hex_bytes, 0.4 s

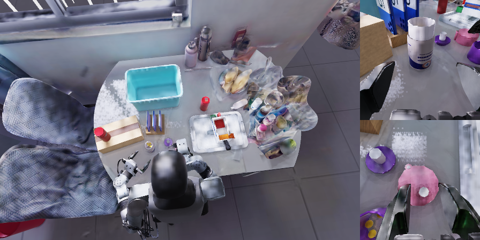R 4 1027 252, -12 75 65, 98 -1 19, 33. L -201 1011 199, 56 22 80, 82 -1 -58, 78. Camera 1068, -1 93 37, 100 1 0

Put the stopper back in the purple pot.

9508076B396488F6DE7CA8008008008008008000AB
